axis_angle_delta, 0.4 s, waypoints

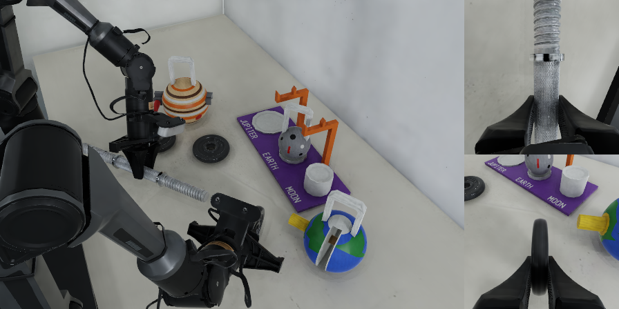R 319 -217 75, 62 50 -60, 62 -79 -2, 15. L 199 39 55, -25 -44 -87, -76 -46 45, 24. Camera 126 -558 669, 31 64 -71, 89 -45 -1

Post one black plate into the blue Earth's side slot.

right position: 0.9 -4.9 3.0; rotation: 0.33 -0.84 -0.43 7.3; gripper: 0.0
left position: 0.4 -2.5 0.0; rotation: 0.32 -0.69 -0.65 13.8; gripper: 0.0
